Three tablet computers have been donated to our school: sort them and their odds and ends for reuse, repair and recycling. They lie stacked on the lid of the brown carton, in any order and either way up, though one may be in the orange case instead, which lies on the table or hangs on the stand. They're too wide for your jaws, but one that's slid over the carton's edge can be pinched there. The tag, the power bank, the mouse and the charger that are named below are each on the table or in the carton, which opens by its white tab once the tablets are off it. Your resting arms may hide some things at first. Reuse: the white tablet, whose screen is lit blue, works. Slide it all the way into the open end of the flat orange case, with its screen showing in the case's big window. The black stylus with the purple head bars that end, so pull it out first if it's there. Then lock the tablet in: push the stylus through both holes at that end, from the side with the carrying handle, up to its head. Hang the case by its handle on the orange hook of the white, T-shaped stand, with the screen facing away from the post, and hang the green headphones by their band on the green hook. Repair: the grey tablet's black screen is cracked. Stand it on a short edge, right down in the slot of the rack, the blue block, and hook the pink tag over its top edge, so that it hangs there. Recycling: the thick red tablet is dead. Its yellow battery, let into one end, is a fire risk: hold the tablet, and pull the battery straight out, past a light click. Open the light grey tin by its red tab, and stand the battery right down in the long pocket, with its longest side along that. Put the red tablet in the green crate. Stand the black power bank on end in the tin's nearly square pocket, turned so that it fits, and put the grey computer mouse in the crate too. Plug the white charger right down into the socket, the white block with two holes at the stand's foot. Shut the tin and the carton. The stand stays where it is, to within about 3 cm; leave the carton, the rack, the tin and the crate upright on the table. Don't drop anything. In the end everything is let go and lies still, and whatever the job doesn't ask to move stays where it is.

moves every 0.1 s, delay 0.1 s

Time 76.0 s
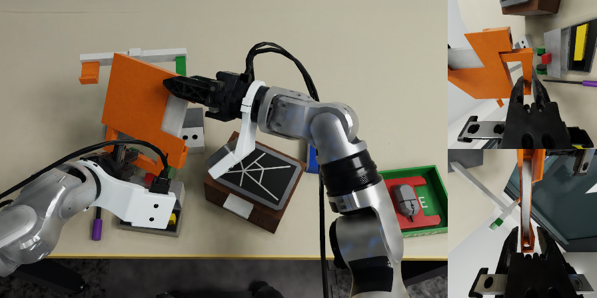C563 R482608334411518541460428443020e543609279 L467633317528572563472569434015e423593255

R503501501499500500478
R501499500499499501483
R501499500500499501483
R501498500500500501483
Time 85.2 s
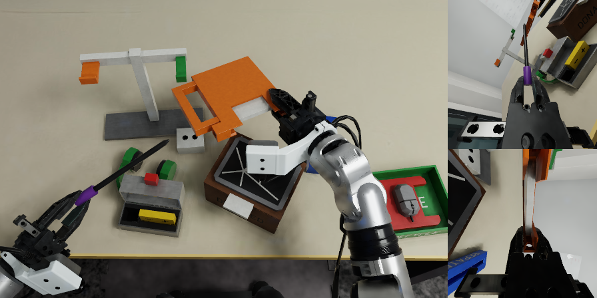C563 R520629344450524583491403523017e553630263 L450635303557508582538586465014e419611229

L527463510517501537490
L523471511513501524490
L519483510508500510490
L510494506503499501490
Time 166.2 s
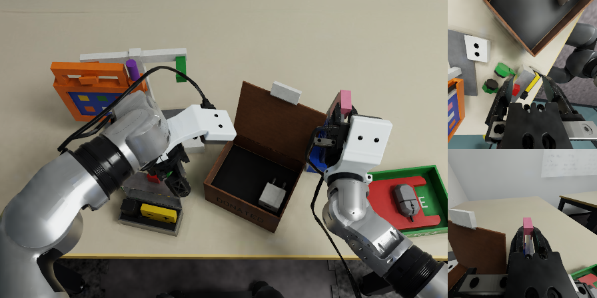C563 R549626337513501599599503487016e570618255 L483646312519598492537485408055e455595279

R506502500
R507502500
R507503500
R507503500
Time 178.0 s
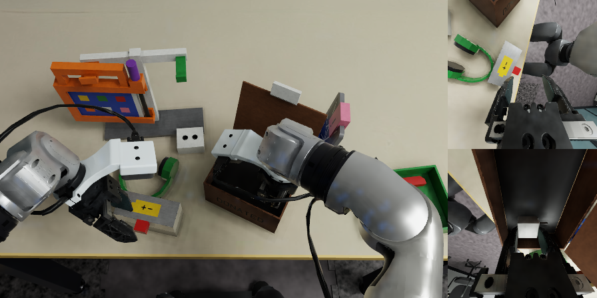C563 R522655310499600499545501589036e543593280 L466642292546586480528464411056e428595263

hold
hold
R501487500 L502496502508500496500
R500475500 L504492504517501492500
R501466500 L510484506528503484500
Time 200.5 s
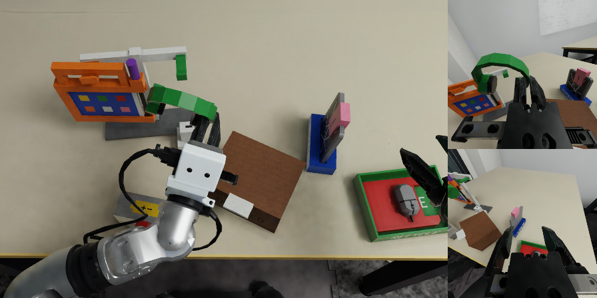C563 R569617315467535588594500535055e580603230 L498616327521496598598504479006e446628266

L496524526468483480495
L497520521473486482495
L495511524485491490495
L496504528494496495495
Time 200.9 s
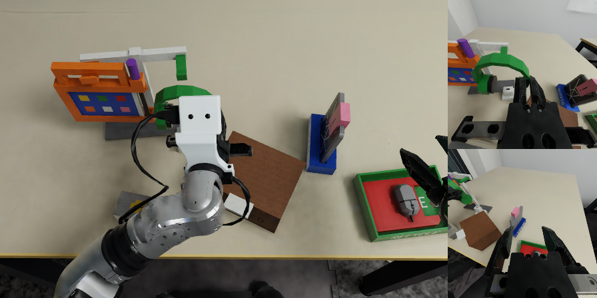C563 R569618315467535588594500535055e580603230 L497624336506526596598480500006e457629270

L496498520
L498496509
L501494501
L501493500
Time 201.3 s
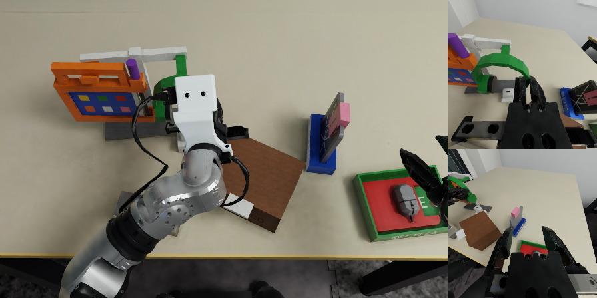C563 R569618315467535588594500535055e580603230 L496625341504528596598480502006e459627271

L501493500
L502493500
L502493499
L501495499
L501496499
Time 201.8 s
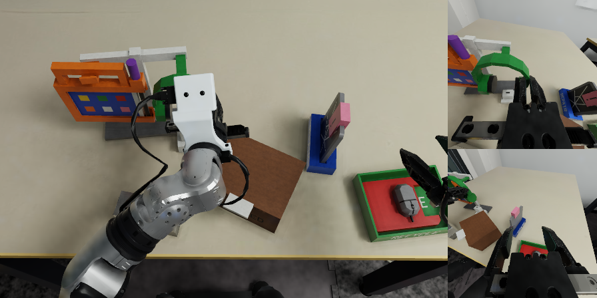C563 R569618315467535588594500535055e580603230 L496624341505526596598479501006e459627271

hold
hold
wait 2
L500500505499500499495
L499500511
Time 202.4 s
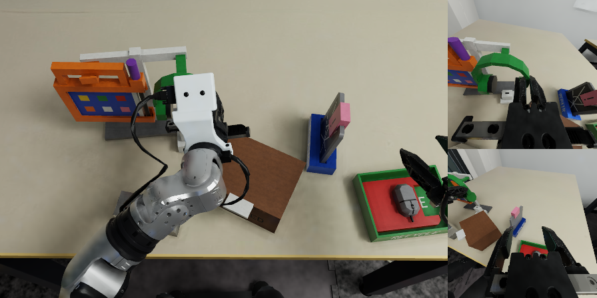C563 R569618315467535588594500535055e580603230 L496623341505526597598479501006e459626272

L498502515498500498495
L497504515497499498495
L498504516
L498504517
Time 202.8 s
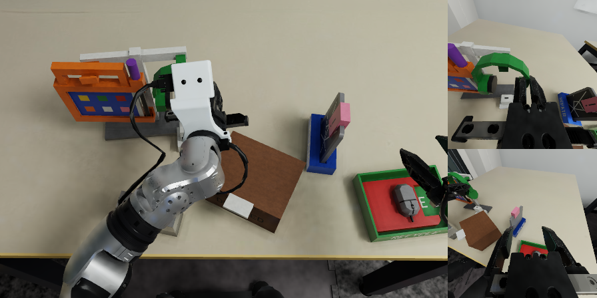C563 R569618315467535588594500535055e580603230 L496622346505527596597477501006e460624273

L498505518
L497505519
L497504513
L497503507
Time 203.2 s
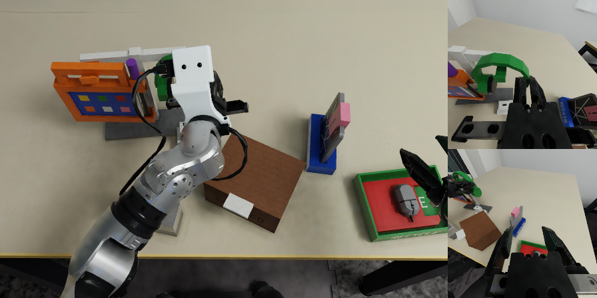C563 R569618315467535588594500535055e580603230 L495623351505528596597476502006e462622275

L498507502
L499512501
L500516500
L500519500
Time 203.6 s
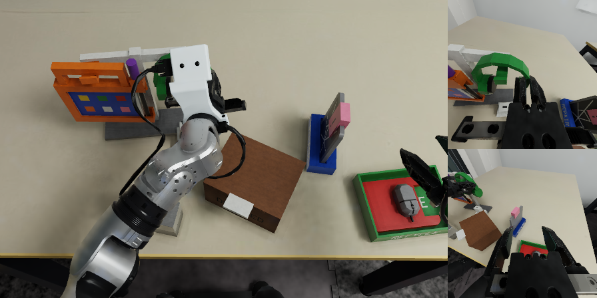C563 R569618315467535588594500535055e580603230 L495627352505527596597475502006e463622274

L501513500
L500508500
L501505499
L500505499
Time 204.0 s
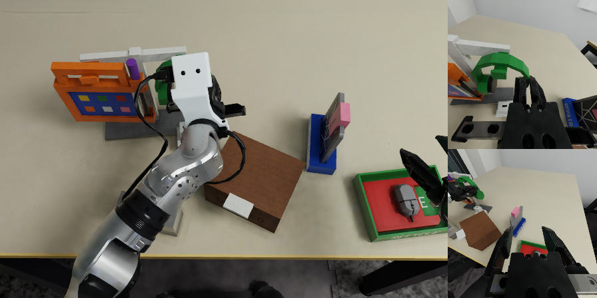C563 R569618315467535588594500535055e580603230 L495628352505527596597475502006e463623274

L500505499
L500504499
L500504499
L500504500
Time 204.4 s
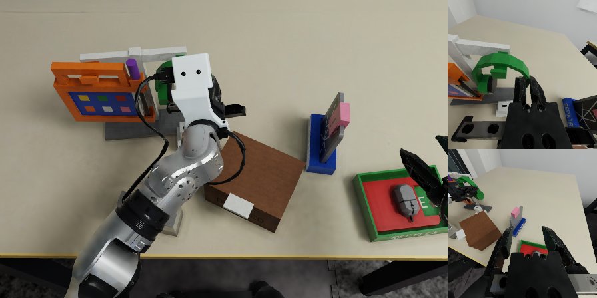C563 R569618315467535588594500535055e580603230 L495628352505527596597476502006e463623274

L500504500
L500504500
L500503500
L500503499
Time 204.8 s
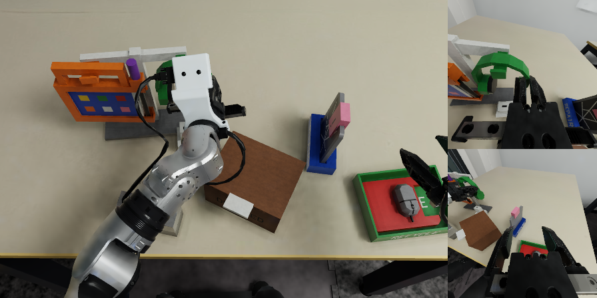C563 R569618315467535588594500535055e580603230 L495628352505527596597476502006e463624274

L500503499
L500503499
L500503500
L500503500
L500503500
L500500500500500500520
L500498500500500500520
L501495500501500499515
L501492501
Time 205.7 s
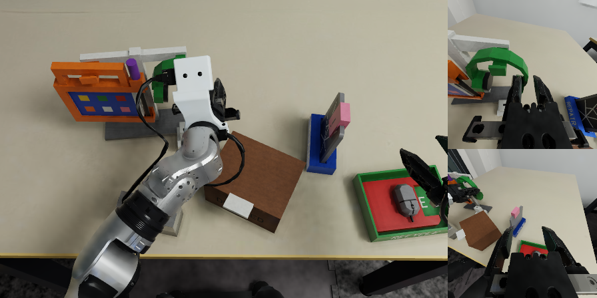C563 R569618315467535588594500535055e580603230 L495630352505529596597478502024e462624273

L500489489
L499485477
L499481468502501498500
L501478466503501498500
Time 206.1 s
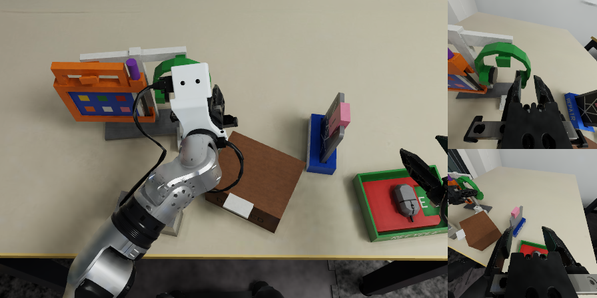C563 R569618315467535588594500535055e580603230 L494629346504530595597478503024e459626271

L486480472503503500500
L471482478503505501500
L449483479502508503500
L441482475502511503500
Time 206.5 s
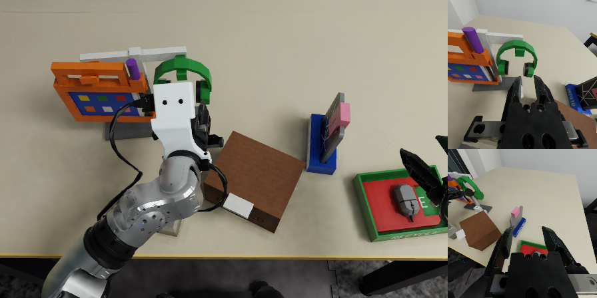C563 R569618315467535588594500535055e580603230 L484627337507531595598483499024e446627265

L435480473502512504500
L437477472503513503500
L436475473503512503500
L435474474504512503500
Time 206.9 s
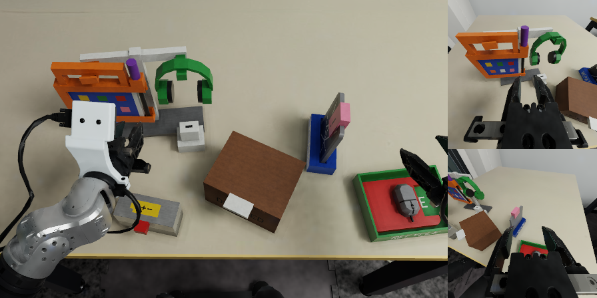C563 R569618315467535588594500535055e580603230 L456627324518537591598492484024e425619247

L434471476505512503500e473465445
L432468478507512504500e485469452
L437466484509509505500
L445466488510507506500
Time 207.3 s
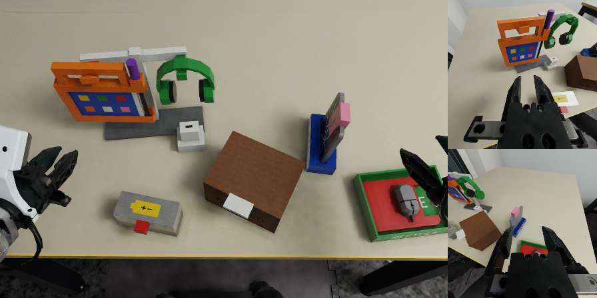C563 R569618315467535588594500535055e580603230 L437626315529541586596493472024e418611233

L462468495510504504500
L471475497508502504500
L484480500506501503500
L490485501505500503500
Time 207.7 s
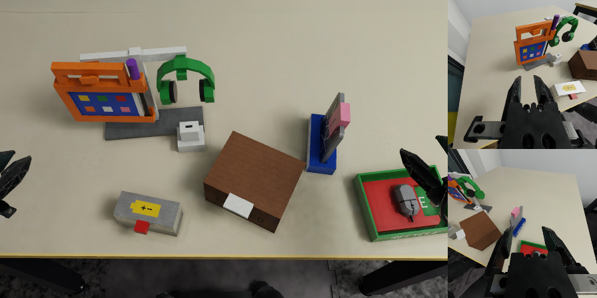C563 R569618315467535588594500535055e580603230 L427621312532538587594496467024e418608228

L495486502505500502500
L496487503505499502500
L496488503504499502500
L496488503504499502500
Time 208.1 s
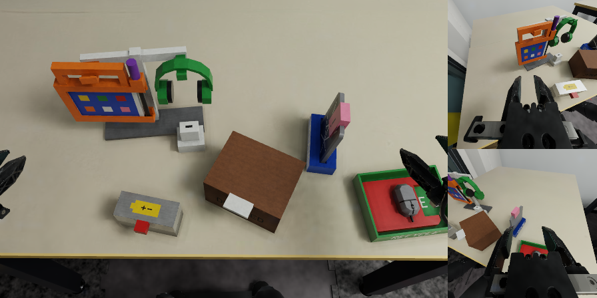C563 R569618315467535588594500535055e580603230 L427621312532537587594498466024e417608228

L497491502503499501500
L498494501
L499497501
hold
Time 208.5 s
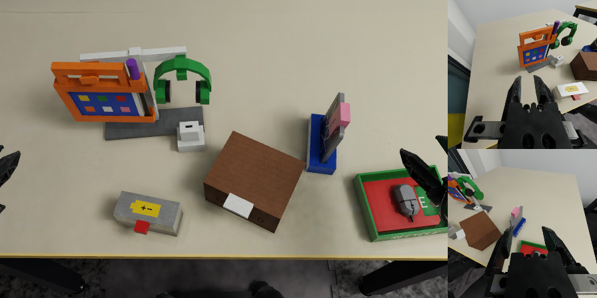C563 R569618315467535588594500535055e580603230 L426618313531535588594500467024e417607228

hold
hold
hold
hold
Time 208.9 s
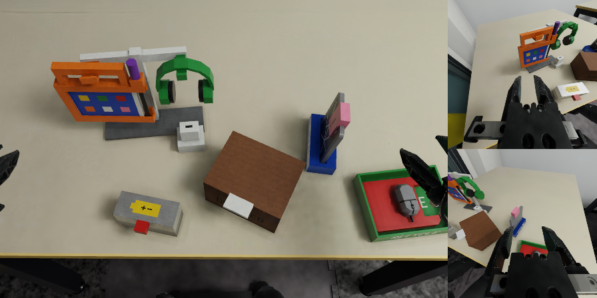C563 R569618315467535588594500535055e580603230 L426618313531535588595500467024e417607228

hold
hold
hold
hold
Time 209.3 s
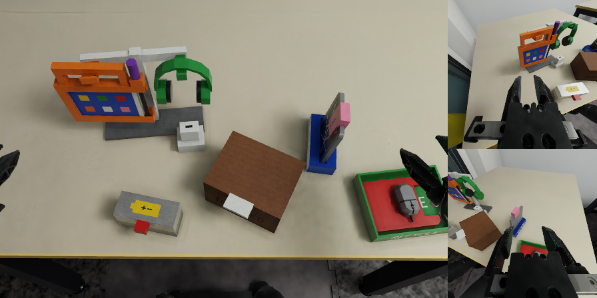C563 R569618315467535588594500535055e580603230 L426618313531535588595500467024e417607228

hold
hold
hold
hold
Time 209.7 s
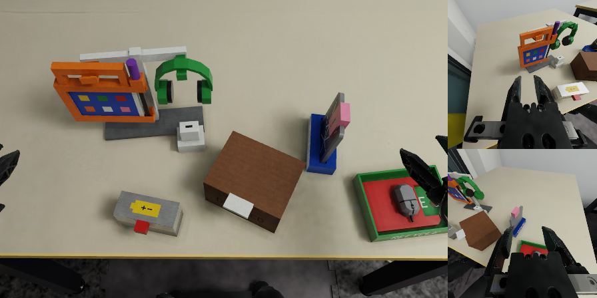C563 R569618315467535588594500535055e580603230 L426618313531535588595500467024e417607228

hold
hold
hold
hold
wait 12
done
